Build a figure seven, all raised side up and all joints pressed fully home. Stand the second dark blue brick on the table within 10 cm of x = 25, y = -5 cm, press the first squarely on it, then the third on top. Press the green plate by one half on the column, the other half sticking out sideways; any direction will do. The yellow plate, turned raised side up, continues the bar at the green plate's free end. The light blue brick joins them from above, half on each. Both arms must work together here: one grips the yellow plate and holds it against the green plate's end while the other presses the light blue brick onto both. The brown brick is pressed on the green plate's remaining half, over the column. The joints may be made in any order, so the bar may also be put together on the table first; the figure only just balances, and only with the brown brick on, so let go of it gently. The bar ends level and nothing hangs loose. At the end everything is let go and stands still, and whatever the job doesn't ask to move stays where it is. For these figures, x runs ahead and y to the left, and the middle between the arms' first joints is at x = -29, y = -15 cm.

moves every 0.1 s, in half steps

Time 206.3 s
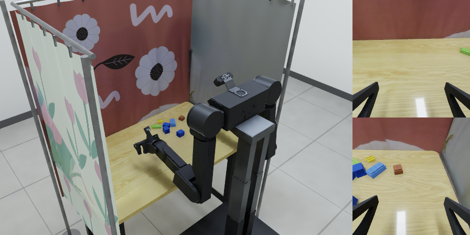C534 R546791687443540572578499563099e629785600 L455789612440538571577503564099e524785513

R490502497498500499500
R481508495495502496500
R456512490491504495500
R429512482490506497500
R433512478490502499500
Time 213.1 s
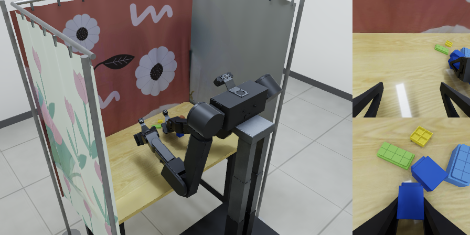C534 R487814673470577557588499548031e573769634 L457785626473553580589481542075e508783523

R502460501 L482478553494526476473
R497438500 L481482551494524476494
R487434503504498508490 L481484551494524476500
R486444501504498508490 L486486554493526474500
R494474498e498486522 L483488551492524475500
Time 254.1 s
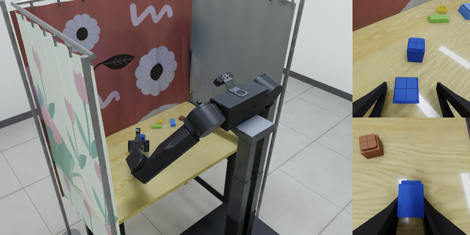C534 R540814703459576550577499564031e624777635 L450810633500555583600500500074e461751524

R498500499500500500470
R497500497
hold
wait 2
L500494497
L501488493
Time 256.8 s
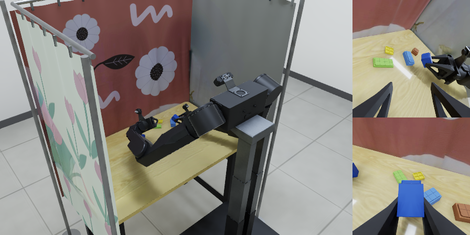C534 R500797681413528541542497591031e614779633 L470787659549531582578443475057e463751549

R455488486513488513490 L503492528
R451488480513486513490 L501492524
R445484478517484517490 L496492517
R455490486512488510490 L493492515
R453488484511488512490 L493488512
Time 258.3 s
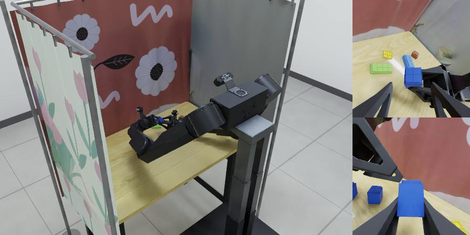C534 R476792668402496520520484597031e596775639 L472786663549530582578443475057e464750554

R486490501506498505490
R486492498505496504490
R490492502
R496492507
R499492507
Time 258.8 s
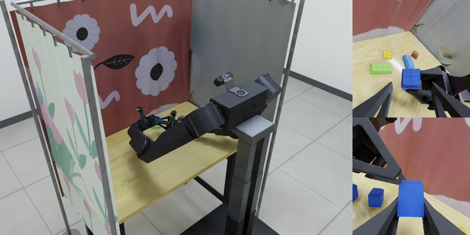C534 R474792668402494518519483597031e594774639 L472786664549530582578443475057e464750554

R499492507
R499492507
R499492507
R499492507
R501496506
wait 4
L502502501
L502502504
L505504509
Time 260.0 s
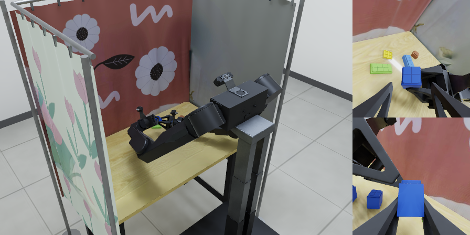C534 R474791668402493518519483597031e593774640 L471786664549531582578443475057e464750554

L507506516
L516508521
L521508525
L519508521
L513508519500500497500
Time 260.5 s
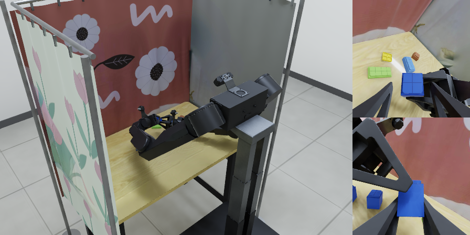C534 R474791668402493518519483597031e593774640 L473787667549531582578443475057e466750558

L511506515
L510506513
L509504510
L506504508
L506502505
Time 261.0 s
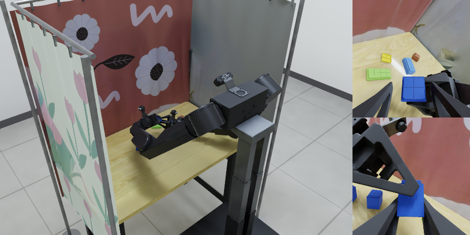C534 R474791668402493518519483597031e593774640 L474788669549530582578442475057e466750560

L506502505
L509502505498502499460
L509502505500502500460
L506500505500500500460
L503502503498500499470
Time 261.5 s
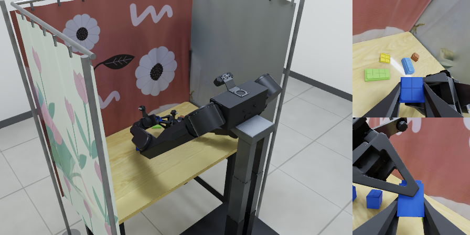C534 R474791668402494518519483597031e593774640 L475788669549530581578442474030e467750561

L503502503500500500470
L502500501500500500471
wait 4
R500500497500500500534
R501500498500500500534
R501500498500500500530
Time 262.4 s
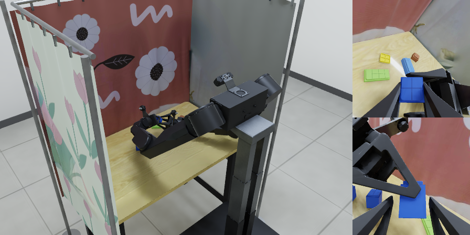C534 R474791668402494518519483597058e593774640 L475788670549530581577442475030e467750561

R500500497500500500510
L495500496
L495500496
L495500496
R513502497 L489498488
R525502495 L487496481
R545508493 L479496472500498503490
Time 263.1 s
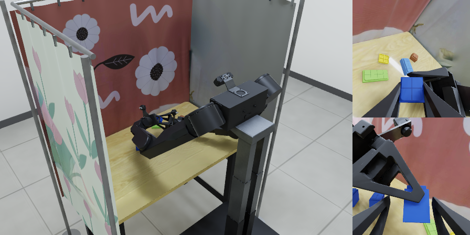C534 R475789666402492517518483597062e595774639 L475787669550530581578443474030e466750560

R565520500498502493500 L471500463498496506490
R552526515497500482500 L468510458497494516490
R526516522494496479500 L473518454495494525490
R501508537493496474500 L475522448494492529490
R492502548496496468500 L474516447497494534490
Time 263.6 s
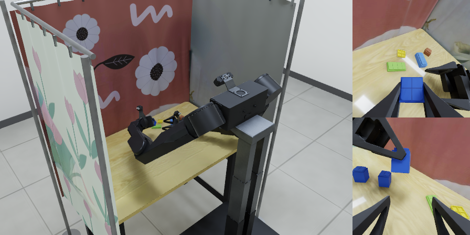C534 R481797667402514512510485598062e602774642 L466788662536542583590460481030e462748549

R494504555494496466493 L476514444497494534490
R498514556494496464493 L474516444495492535490
R501526552494496461495 L478516445495494535490
R501526555491496461500 L478516448496494533490e499508442
R500524557491498461500 L482518456495496527490e503510456
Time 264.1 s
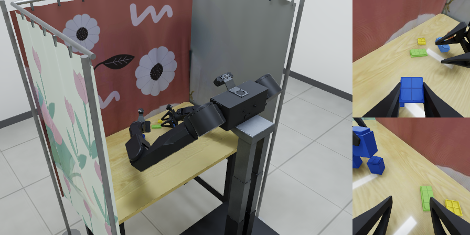C534 R479799674409542504500490599056e596767651 L458790652516553583599490488030e459747538

R498526556492498460500 L485522464497494519490
R494526542491496464500 L483520480498496514490
R493524536493498468500 L486522488498498506490
R489518517492498478500 L489524491
R488514505493498484500 L487524497
